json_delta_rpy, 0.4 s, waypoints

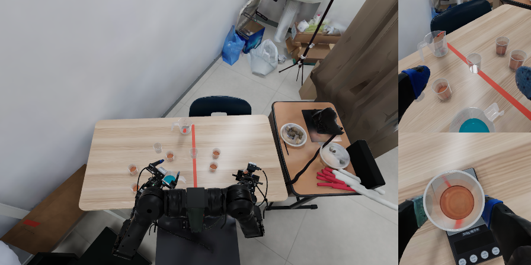R 242 -306 66, 60 -21 -77, -33 -94 0, 49. L 226 116 247, 80 -55 -24, -59 -79 -16, 93. Camera -171 5 1276, 50 -3 -87, -3 -100 2

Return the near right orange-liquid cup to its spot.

{"right": {"position": {"x": -29.4, "y": 138.3, "z": -0.6}, "rotation": {"roll": -0.2, "pitch": 0.0, "yaw": 19.0}, "grip": 0.51}}
